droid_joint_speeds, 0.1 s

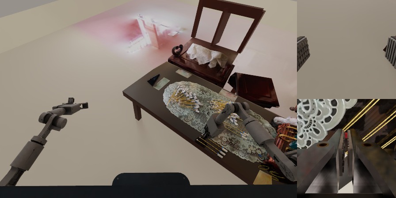R joints -83 89 93 -75 22 78 93, 437 -362 29, 1 4 -100, -100 -6 -1, 3. L joints 75 103 -95 -78 10 44 -18, 600 452 177, 72 2 -69, 1 -100 -2, 81. Torso joints 14. Base. Camera 64 2 912, 61 1 -79, 0 -100 -1

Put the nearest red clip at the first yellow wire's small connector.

[-0.04, 0.67, 0.48, -0.16, -0.69, 0.03, 1.35, 0.97, 0.00, 0.00, 0.00, 0.00, 0.00, 0.00, 0.00, 0.00, 0.000, 0.000, 0.000, 0.00]
